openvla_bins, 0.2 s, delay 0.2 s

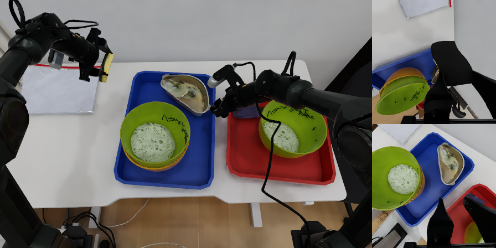R 105 -59 749, -41 12 91, 73 -55 40, 50. L -243 -183 731, 28 8 96, 22 -98 2, 55. Camera 849, 0 -45 -89

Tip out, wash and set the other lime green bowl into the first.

86 121 128 138 96 98 131 128 128 128 128 128 128 46
